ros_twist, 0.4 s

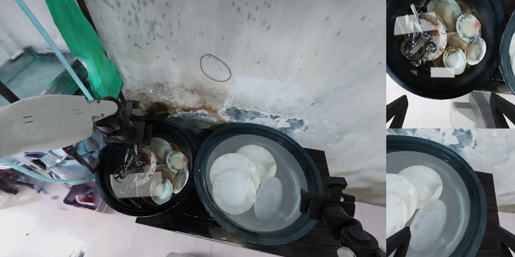R 391 -305 1099, 78 -10 -62, 1 -99 17, 89. L 458 307 1175, 26 1 -97, 8 -100 1, 89. Base. Head 8 55. Camera 151 67 1722, 57 8 -82, 14 -99 0

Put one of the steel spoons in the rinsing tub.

right_twist: {linear: {x: 0.000, y: 0.000, z: 0.000}, angular: {x: 0.00, y: 0.00, z: 0.00}}
right_gripper: {position: 0.089}
left_twist: {linear: {x: 0.000, y: 0.000, z: 0.000}, angular: {x: 0.00, y: 0.00, z: 0.00}}
left_gripper: {position: 0.089}
cmd_vel: {linear: {x: 0.038, y: -0.016}, angular: {z: -0.005}}
head: {pan: 0.00, tilt: 0.00}
